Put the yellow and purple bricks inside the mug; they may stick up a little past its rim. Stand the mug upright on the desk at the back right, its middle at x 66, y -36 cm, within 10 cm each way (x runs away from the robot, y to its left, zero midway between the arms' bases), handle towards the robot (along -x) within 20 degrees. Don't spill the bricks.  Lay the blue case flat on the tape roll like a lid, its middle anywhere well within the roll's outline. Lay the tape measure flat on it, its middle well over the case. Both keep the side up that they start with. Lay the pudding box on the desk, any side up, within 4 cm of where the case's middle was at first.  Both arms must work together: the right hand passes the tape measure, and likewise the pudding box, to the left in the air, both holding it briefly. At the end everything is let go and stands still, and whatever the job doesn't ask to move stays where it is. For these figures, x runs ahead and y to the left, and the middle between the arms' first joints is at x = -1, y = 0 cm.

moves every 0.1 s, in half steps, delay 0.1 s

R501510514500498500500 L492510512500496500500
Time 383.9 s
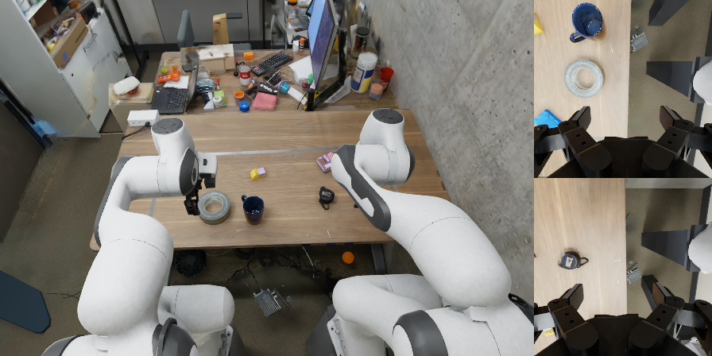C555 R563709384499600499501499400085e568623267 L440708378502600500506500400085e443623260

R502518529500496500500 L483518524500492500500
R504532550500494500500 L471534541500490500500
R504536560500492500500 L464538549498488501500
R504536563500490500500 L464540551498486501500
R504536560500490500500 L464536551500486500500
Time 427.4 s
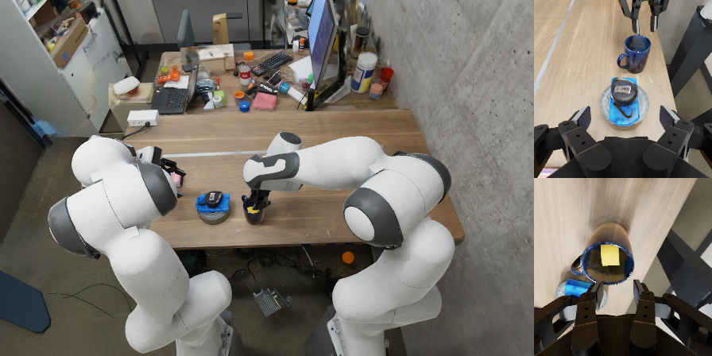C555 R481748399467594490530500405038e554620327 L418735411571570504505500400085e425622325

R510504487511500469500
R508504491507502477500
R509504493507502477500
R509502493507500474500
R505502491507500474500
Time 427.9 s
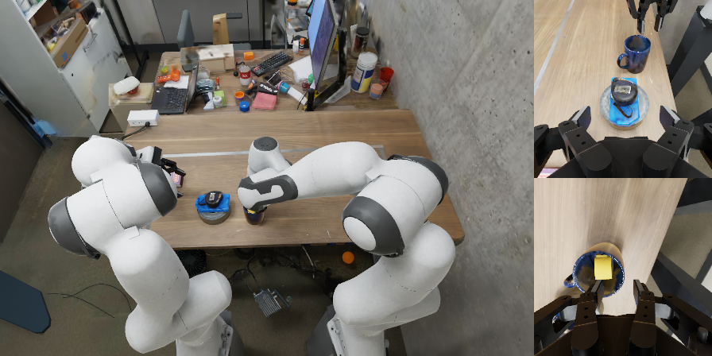C555 R483748396491600498530501405038e553619324 L418735411571570504505500400085e425622325

R501502494504500486500
hold
R502504503
hold
hold
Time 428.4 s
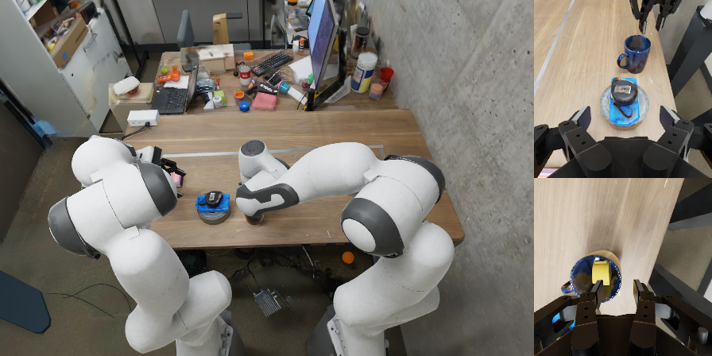C555 R484748395500600501530501405038e552620324 L418735411571570504505500400085e425622325

hold
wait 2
R500514500
R499526498
R499546498
R499552498
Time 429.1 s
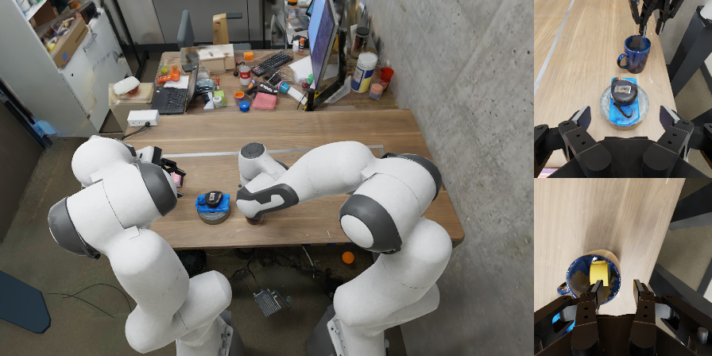C555 R484752395500600501530501405038e551621327 L418735411571570504505500400085e425622325

R500544500
R501532502
R500512503500500500462
R500504500500500500462
R500500500500500500465
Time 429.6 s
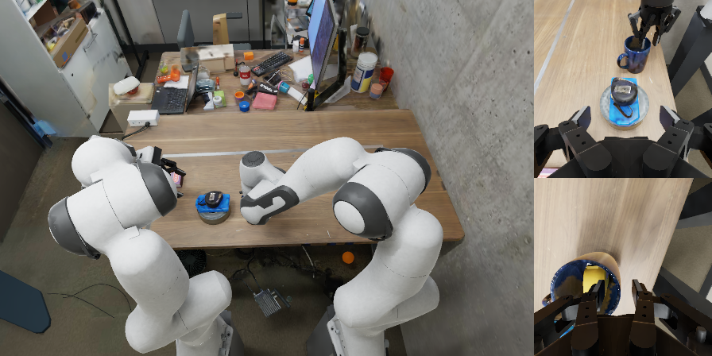C555 R484761395500600501531501405035e550623334 L418735411571570504505500400085e425622325

R500500500500500500475
R500502500500500500484
R502502499500500500493
R502506496499500498493
R502506496499500498493
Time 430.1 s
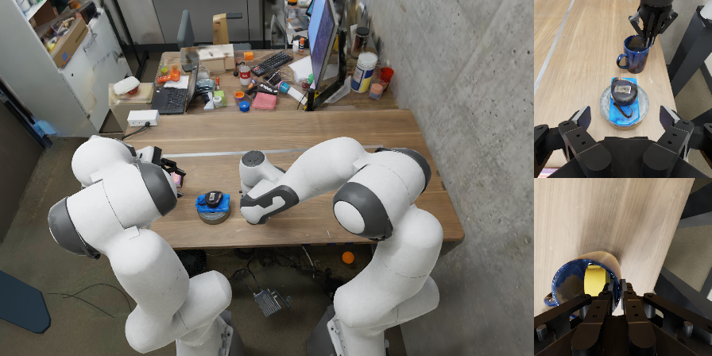C555 R483760395500600501530501405007e550623333 L418735411571570504505500400085e425622325

R503490498499490498493
R506472498499482498493
R517456509500472500494
R528444526501466502494
R545458538500468500494
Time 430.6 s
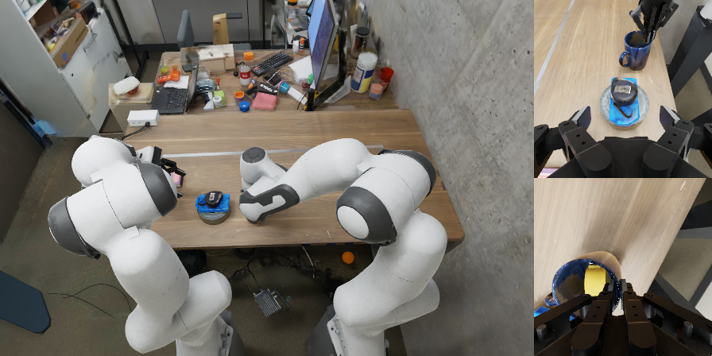C555 R484757395500600500543500410007e551622331 L418735411571570504505500400085e425622325

R550474544500472500494
R550482547501472502494
R552480546501472502494
R550478544500472500494
R550478544500472500494
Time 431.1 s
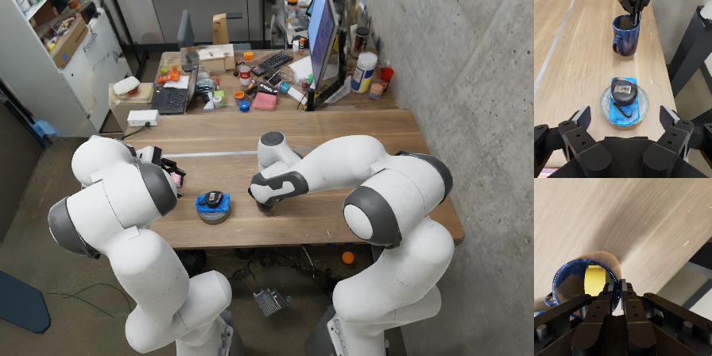C555 R499750407500600500568500427006e555620328 L418735411571570504505500400085e425622325

R550480547501472502494
R552482546501470502494
R552484546501468502494
R550486544500468500494
R551488549500468500494
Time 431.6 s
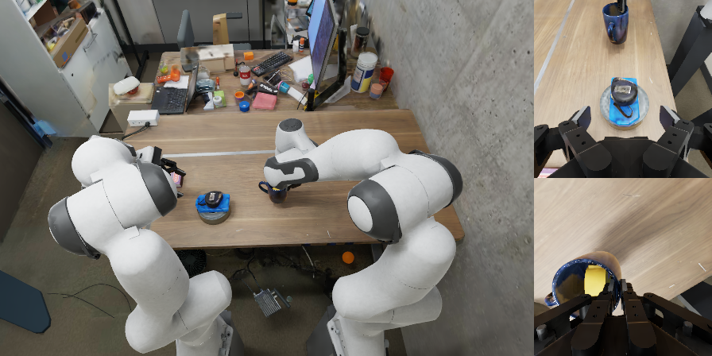C555 R513747418500600501586500449006e558620329 L418735411571570504505500400085e425622325

R553490547500468500494
R551488549501466502494
R553490547501466502494
R553492547500466500494
R554494549500464500494
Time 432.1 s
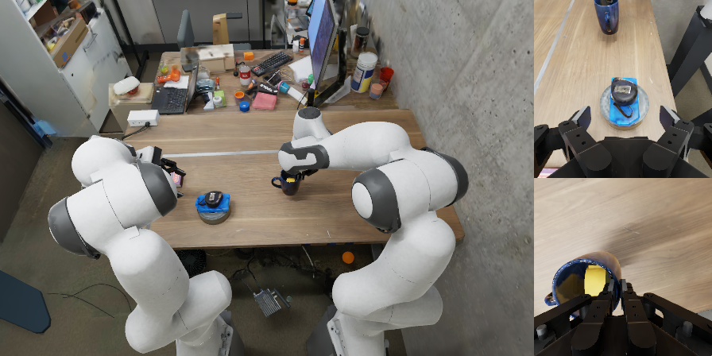C555 R527747429499600500598501478006e562622334 L418735411571570504505500400085e425622325

R554494549500464500494
R554492549503464500494
R553492547502464499494
R551492549500466500494
R551494549500466500494
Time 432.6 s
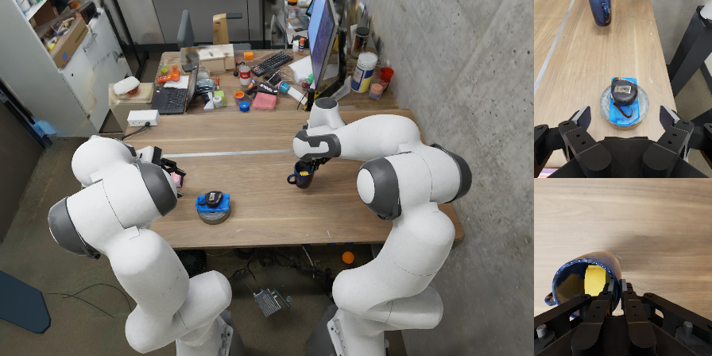C555 R541747440500600500599500512006e567625340 L418735411571570504505500400085e425622325

R554494549501464502494
R554496546501466502494
R554496546500466500494
R554496549502466499494
R554498549500466500494
